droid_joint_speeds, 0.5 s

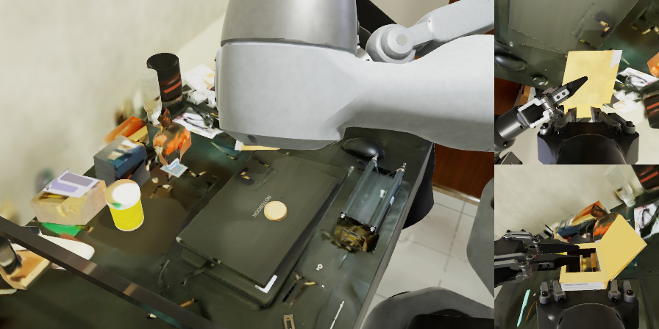R joints -32 39 -30 110 102 -10 15, 495 -14 131, 60 65 -47, 24 -71 -66, 64. L joints 136 53 -76 -100 86 -5 -11, 511 -32 181, 27 -70 -66, 90 42 -8, 25. Camera 159 675 771, 35 -63 -70, -87 -49 0

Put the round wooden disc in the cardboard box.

[0.00, 0.00, 0.00, 0.00, 0.00, 0.00, 0.00, 0.74, -0.13, -0.40, 0.04, -0.44, -0.52, -0.18, 0.50, 0.71]
